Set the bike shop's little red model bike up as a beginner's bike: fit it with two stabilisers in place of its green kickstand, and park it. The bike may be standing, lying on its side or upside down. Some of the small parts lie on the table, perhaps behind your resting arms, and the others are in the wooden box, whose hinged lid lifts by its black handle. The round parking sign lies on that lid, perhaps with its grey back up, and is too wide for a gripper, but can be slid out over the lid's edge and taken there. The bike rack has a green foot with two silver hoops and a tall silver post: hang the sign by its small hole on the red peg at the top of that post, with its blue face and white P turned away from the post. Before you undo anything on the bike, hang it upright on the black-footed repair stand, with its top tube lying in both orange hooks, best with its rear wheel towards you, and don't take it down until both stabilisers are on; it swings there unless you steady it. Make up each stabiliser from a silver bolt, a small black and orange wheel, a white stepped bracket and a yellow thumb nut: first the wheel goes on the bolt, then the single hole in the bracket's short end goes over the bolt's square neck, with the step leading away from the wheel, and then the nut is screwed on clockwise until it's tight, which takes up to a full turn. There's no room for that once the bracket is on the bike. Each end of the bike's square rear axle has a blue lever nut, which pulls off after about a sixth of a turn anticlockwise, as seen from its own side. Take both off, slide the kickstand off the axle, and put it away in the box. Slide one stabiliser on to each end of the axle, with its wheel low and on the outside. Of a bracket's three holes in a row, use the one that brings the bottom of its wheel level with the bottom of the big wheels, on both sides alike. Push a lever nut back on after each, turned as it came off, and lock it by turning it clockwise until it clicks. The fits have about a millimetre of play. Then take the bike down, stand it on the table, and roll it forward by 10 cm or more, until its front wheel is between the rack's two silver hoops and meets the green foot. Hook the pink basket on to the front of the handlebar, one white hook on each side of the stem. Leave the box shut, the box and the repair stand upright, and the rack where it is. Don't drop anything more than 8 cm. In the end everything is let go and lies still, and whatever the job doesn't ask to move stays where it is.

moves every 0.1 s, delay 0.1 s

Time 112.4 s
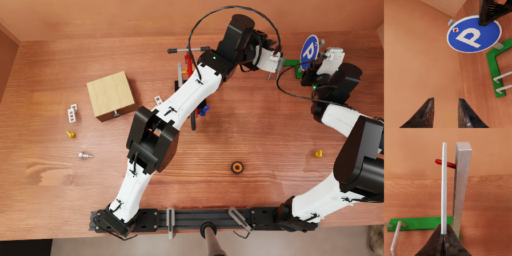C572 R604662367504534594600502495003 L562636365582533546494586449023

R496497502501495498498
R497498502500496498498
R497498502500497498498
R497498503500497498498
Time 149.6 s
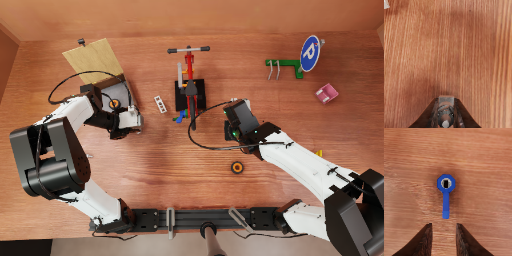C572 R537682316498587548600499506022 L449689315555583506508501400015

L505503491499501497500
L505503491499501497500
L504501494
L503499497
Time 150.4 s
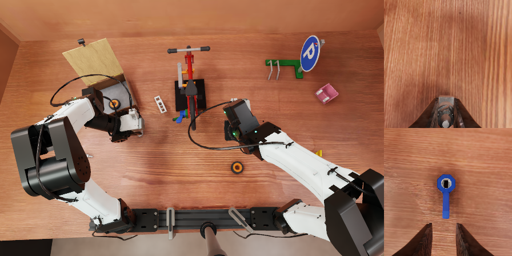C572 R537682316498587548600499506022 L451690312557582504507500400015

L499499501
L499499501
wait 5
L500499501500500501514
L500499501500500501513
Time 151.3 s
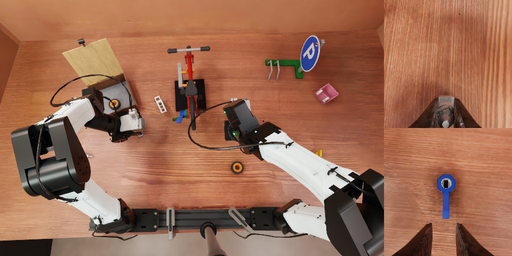C572 R537682316498587548600499506022 L451690312558582504507500400020

L499499501500500501508
hold
L488485504503499501500
L478471507505499502500
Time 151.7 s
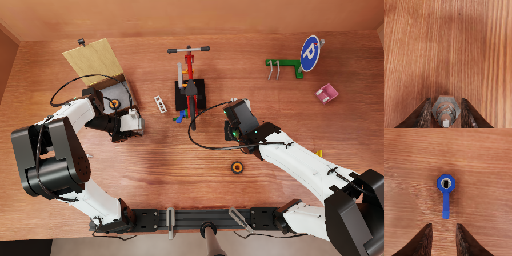C572 R537682316498587548600499506022 L451690312558582503507499400027

L471462509505499504536
L467461512505499506536
L473464525500499513517
L477466537496499519500
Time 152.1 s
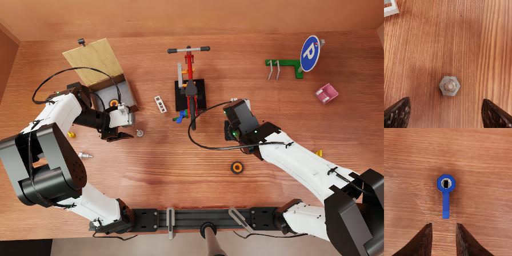C572 R537682316498587548600499506022 L443678314555583505509500400063

L465474551497498527500
L455488553496497531500
L443501550496496534500
L437505548498497536500
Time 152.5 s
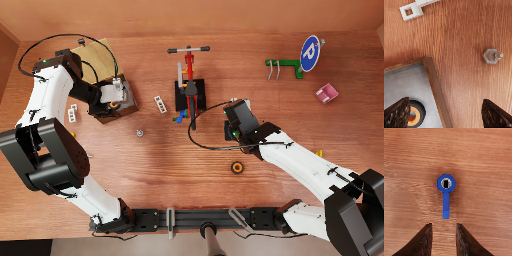C572 R537682316498587548600499506022 L434669330535593507509504401063

L451515539497500532500
L465523531496502529500
L486530513493503519500
L499532499492503512500
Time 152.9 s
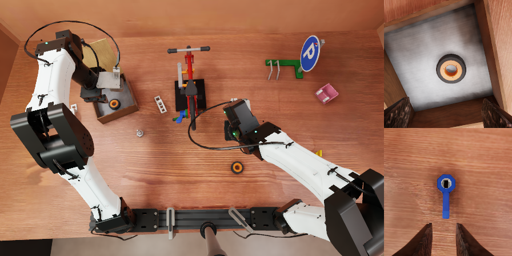C572 R537682316498587548600499506022 L422673342508599506507506400063

L500522495494501507500
L499517493494500505500
L497512496496500504500
L497511497496500503500
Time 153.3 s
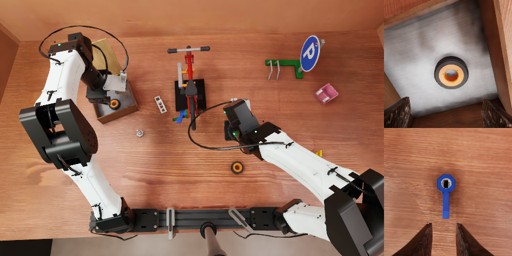C572 R537682316498587548600499506022 L422677343502600503504503400063

L498511496496500503500
L498510496496500502500
L499510497496500502500
L499508497497500501500
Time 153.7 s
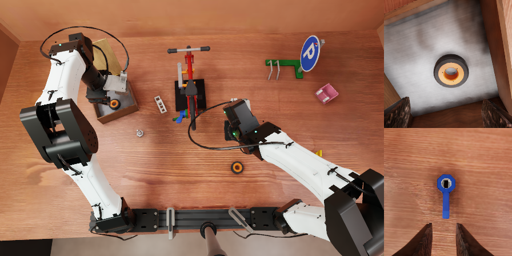C572 R537682316498587548600499506022 L422678342500600502504502400063

L500504498
hold
hold
hold
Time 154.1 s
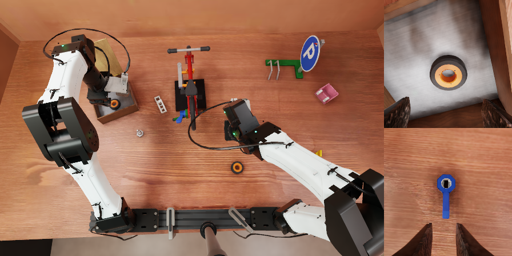C572 R537682316498587548600499506022 L422680342499600500504500400063

L500507500
L499514499500499499500
L499521499
L499525499
L499523499
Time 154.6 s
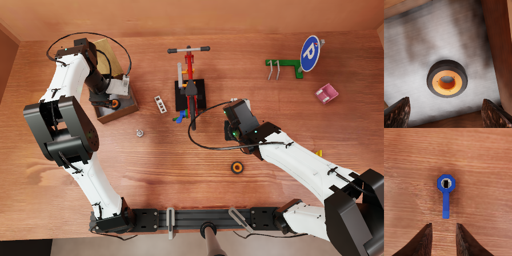C572 R537682316498587548600499506022 L422685342499600500505500400063

L499520499
L499515500
L499514501
L499510500
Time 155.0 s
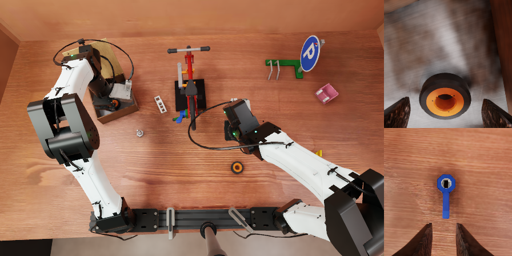C572 R537682316498587548600499506022 L422691341499600500505500400063

L499506500
L499502500
hold
hold
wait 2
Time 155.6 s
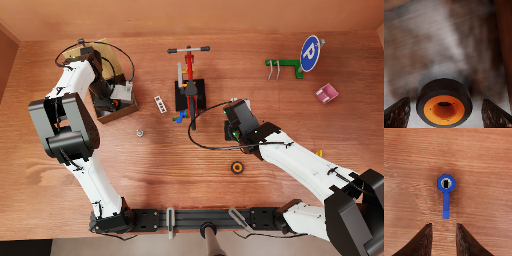C572 R537682316498587548600499506022 L422692341500600500505500400063

hold
L500501501501499499474
L501501500501500499474
L501500501500500499488
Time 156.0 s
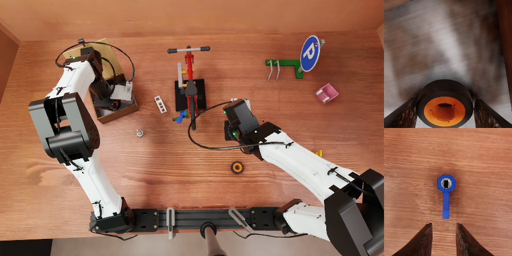C572 R537682316498587548600499506022 L422693341499600500505500400047

L501499500500500499495
L500479505503500500495
L499458509506501501495
L499444510507501501505
L497432515510501502500
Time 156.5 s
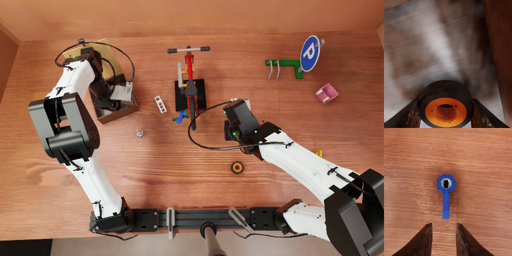C572 R537682316498587548600499506022 L422691340501600497505497400043

L504425513511503502500
L511425509510505502500
L528447485508509502500
L545469464507514502500
